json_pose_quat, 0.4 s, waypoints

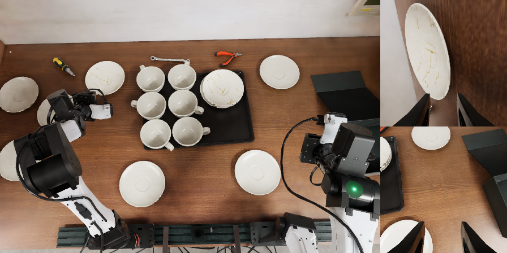R 242 -305 241, 65 -15 -75, -18 -98 4, 36. L 484 389 44, 80 -10 -59, -59 8 -80, 28. Camera 31 24 920, 35 1 -94, -2 -100 -1
{"right": {"position": [0.242, -0.305, 0.241], "rotation": [0.051, 0.931, -0.077, 0.353], "gripper": 0.036}, "left": {"position": [0.484, 0.389, 0.044], "rotation": [0.300, -0.587, 0.673, -0.337], "gripper": 0.028}}

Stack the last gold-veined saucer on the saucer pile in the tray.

{"right": {"position": [0.241, -0.305, 0.240], "rotation": [0.049, 0.932, -0.075, 0.350]}, "left": {"position": [0.485, 0.383, 0.042], "rotation": [0.295, -0.578, 0.679, -0.343]}}
